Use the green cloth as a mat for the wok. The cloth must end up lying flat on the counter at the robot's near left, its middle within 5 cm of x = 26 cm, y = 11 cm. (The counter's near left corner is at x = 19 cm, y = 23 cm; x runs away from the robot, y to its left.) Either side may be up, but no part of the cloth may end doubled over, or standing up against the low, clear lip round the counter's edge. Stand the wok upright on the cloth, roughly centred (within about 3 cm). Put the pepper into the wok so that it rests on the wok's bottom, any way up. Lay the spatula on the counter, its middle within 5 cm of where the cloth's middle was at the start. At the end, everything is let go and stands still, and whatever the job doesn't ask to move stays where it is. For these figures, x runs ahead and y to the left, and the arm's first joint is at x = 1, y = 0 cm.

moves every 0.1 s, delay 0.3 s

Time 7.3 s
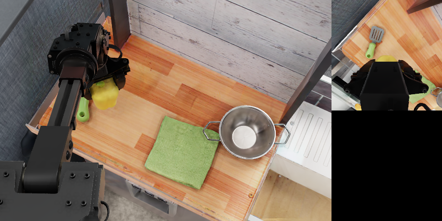C569 R477671325500600501407500462043

R570500478500503500490
R569503478499503500490
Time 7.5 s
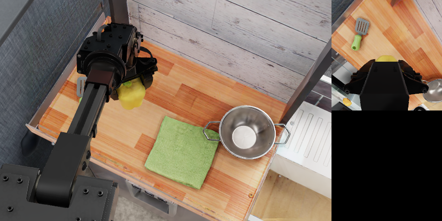C569 R490669323500600502407501462043

R569511480500503500490
R567520479499503501490
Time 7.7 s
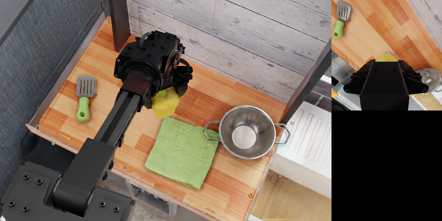C569 R504669318500600501407501462043

R550532483499503501490
R534541488
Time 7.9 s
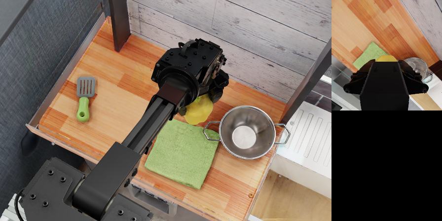C569 R517670315501600502407501462043

R515535494
R504525497
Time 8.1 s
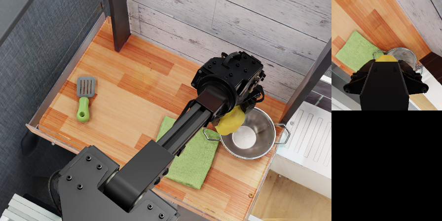C569 R528675312500600501406501465043

R502510499500500500514
R503499501501500499508
